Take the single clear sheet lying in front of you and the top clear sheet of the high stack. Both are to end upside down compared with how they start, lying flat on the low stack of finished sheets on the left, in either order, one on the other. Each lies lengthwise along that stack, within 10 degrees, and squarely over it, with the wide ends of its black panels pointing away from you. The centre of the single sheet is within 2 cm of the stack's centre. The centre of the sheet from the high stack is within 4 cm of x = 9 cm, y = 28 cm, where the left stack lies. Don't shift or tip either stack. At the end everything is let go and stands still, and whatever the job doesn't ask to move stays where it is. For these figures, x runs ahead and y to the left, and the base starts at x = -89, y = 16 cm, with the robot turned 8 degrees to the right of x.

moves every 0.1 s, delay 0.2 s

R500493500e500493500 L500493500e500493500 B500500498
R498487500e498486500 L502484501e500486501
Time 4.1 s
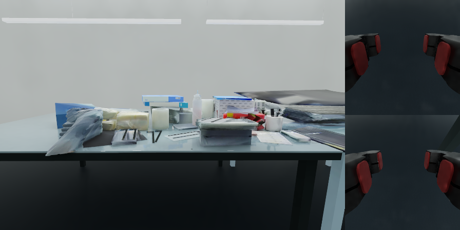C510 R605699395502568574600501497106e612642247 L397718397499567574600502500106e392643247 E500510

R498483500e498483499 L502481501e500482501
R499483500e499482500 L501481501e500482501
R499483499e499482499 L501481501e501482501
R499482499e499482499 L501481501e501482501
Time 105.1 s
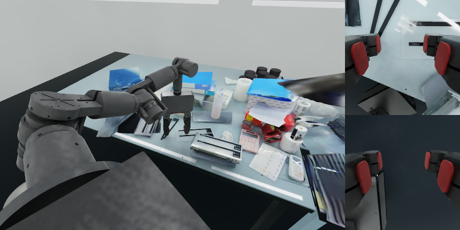C538 R623723201513599511564500423106e579630128 L507683441500600503600499506106e467581383 E550539

hold
L500502500
L500503500
L500503499e503496500
L500502499e503496500
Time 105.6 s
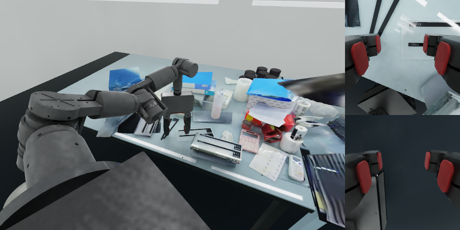C538 R623723201513599511564500423106e579630128 L507683441501600504600499506106e467581383 E550539

Re500503502 L500502500
Re501505502 L501503500
R499502500 L500504500e502496501
L500503500e502494501
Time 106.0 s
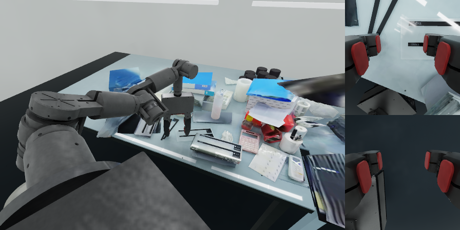C538 R623724200513599510564500423106e578630128 L508685441501600504600499506106e468581382 E550539

Re501502502 L500502499499500501500
Re502505502 L500503499
R500502501 L501503500
L501502500
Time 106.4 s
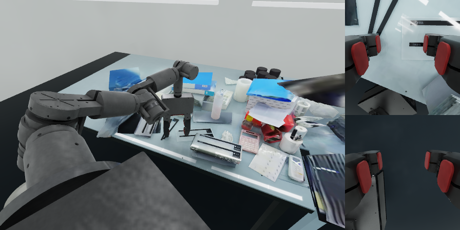C538 R623724200513599510564499423106e578630128 L507686441500600503600500506106e468580382 E550539

L500503500
L500504500
L500504500
L500503500
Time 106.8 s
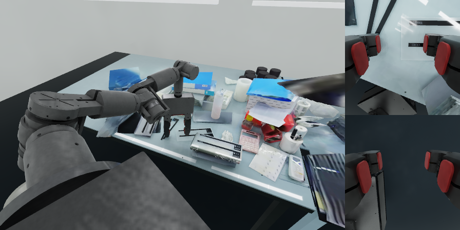C538 R623723201513599511564500423106e578630128 L508686441500600503600500506106e469580382 E550539

L500503500
L500503500
L500500500
L500500500
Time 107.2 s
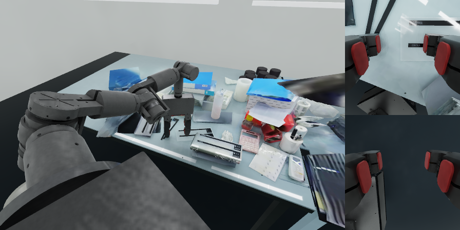C538 R623723201513599510564499423106e578630128 L508687441500600503600500505106e469580382 E550539

L499500500
L500499500
hold
hold
L500497500
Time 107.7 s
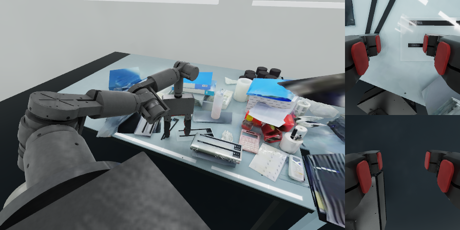C538 R623723201513599510564499423106e578630128 L508687441500600503600500506106e469580382 E550539

L500495499
L500496499500500500470
L500498500500500500470
L500500500500500500491
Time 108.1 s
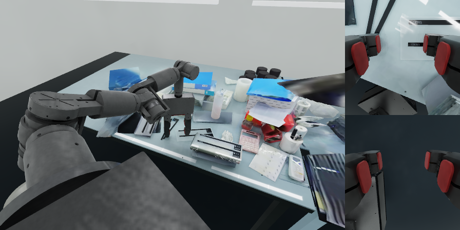C538 R623723201513599510564499423106e578630128 L508686441500600503600500505060e469580382 E550539

L500501500500500500474
L500503500500500500486
L500505500
L500504500
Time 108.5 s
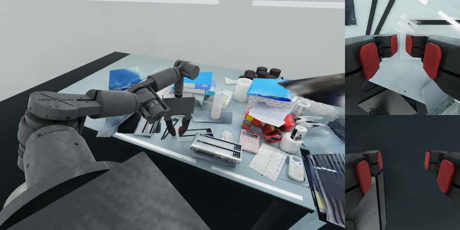C538 R623723201513599510564499423106e578630128 L508686441500600503600500505040e469580382 E550539

L500504500500500500487
L500504500500500500508
L500504500
L500504500
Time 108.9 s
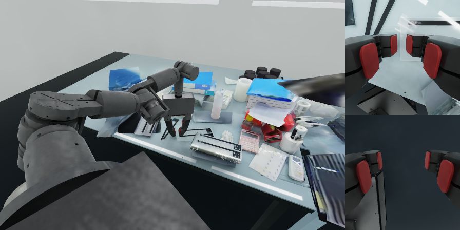C538 R623723200513599510564499423106e578630128 L508687441500600503600500506032e469580382 E550539

L500504500500500500508
L501504500500500500505
L501504500500500500486
L500504500
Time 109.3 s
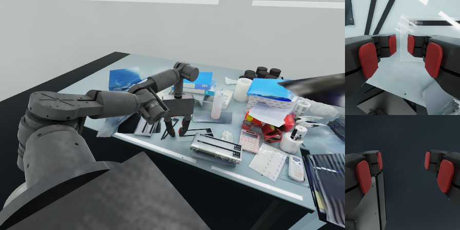C538 R623723201513599510564499423106e578630128 L508688441500600503600500506026e469580382 E550539

L500504500500500500506
L500502500500500500513
L500503500500500500492
L500504500500500500492
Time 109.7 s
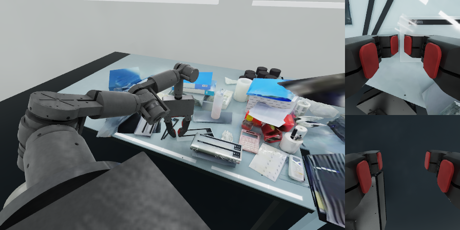C538 R623723200513599510564499423106e578630128 L508689441500600503600500506018e469580382 E550539

L500503499500500500505
L500502500500500500493
L500503500
L500502499
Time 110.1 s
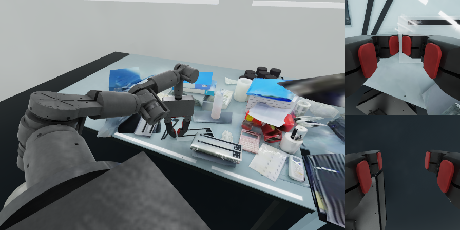C538 R623723200513599510564499423106e578630128 L508690441500600503600499506003e469581382 E550539

Le496503501
hold
hold
hold
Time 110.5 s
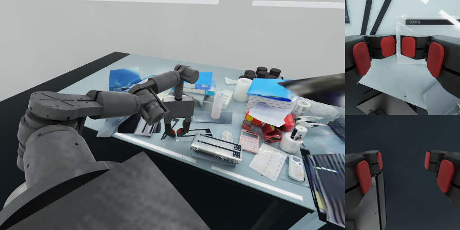C538 R623723200513599510564499423106e578630128 L508691440500600502600500505002e469580382 E550539

hold
hold
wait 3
L502486500501500498498
L503472500501500496498
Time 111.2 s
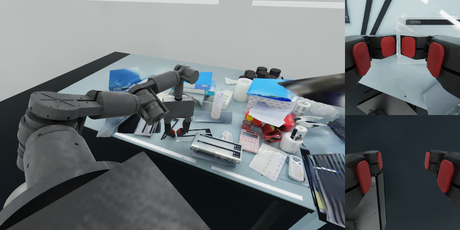C538 R623723201513599510564499423106e578630128 L508691440500600502600500506002e468581382 E550539

L503459500502499493498
L507450501503499490498
L509448500505499487498
L512447500508499485498
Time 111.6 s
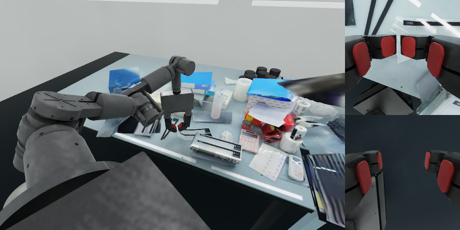C538 R623723201513599510564499423106e578630128 L511677441508600505599491506002e462585383 E550539

L508448499510498487498
L506448499510498489498
L503448499510501491498
L501446499510504493498
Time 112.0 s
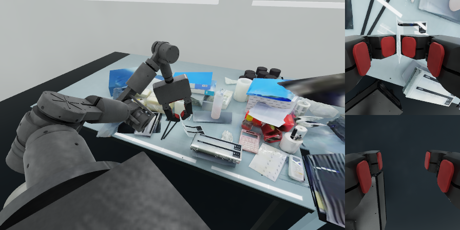C538 R623723201513599510564499423106e578630128 L515654441528594518596471506002e452593382 E550539

L500446500510508494498
L501445500510511494498
L499462502510515496498
L495478503509517499498
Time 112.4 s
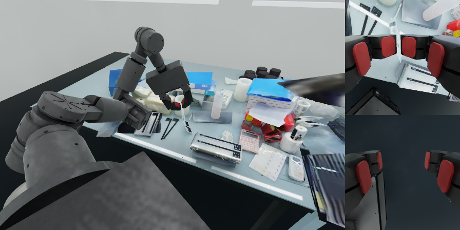C538 R623723201513599510564499423106e578630128 L516629441541587529591460491002e448592383 E550539

L487489508508517502498
L482493512508517504498
L477496515508517506498
L475497516509517506498
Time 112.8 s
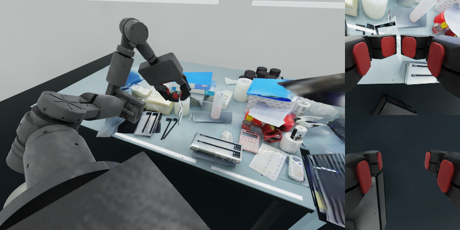C538 R623723201513599510564499423106e579630128 L513622443547584529586463466002e442588385 E550539

L473497517509516506498
L472497517509516507498
L472498518509516507498
L472498518509516507498
